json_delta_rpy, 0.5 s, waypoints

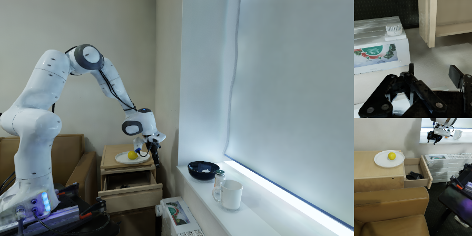R 570 -86 289, 29 3 -96, 64 74 21, 60. Camera -207 -846 709, 78 61 -13, 62 -79 0

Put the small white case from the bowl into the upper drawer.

{"arm": {"position": {"x": 72.6, "y": -121.9, "z": 34.7}, "rotation": {"roll": 3.8, "pitch": 5.1, "yaw": -38.4}, "grip": 0.70}}
